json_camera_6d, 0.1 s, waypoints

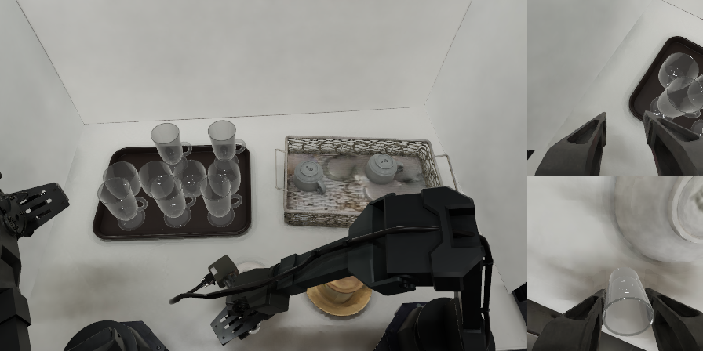R -23 312 751, 2 58 81, 80 -49 34, 33. L -412 61 620, -40 -6 91, 82 -47 33, 30. Camera 832, 0 -58 -81
{"right": {"position": [-0.023, 0.312, 0.751], "rotation": [-0.599, -0.644, 0.476, 0.800, -0.495, 0.338], "gripper": 0.033}, "left": {"position": [-0.412, 0.061, 0.620], "rotation": [-0.405, -0.883, -0.237, 0.822, -0.465, 0.328], "gripper": 0.030}}

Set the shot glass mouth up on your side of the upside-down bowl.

{"right": {"position": [-0.019, 0.312, 0.753], "rotation": [-0.592, -0.646, 0.482, 0.806, -0.493, 0.329], "gripper": 0.000}, "left": {"position": [-0.411, 0.062, 0.621], "rotation": [-0.406, -0.882, -0.238, 0.821, -0.467, 0.328], "gripper": 0.031}}
